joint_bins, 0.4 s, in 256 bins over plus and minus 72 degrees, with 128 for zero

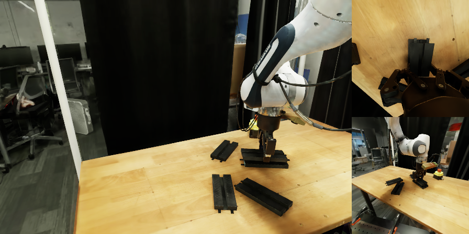R joints 14 19 -32 -128 19 143 -82, 516 -172 38, 0 2 -100, -76 65 1, 64. Camera 80 483 479, 79 -50 -35, -55 -83 -5

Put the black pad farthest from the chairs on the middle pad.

128 128 128 128 128 129 128 73
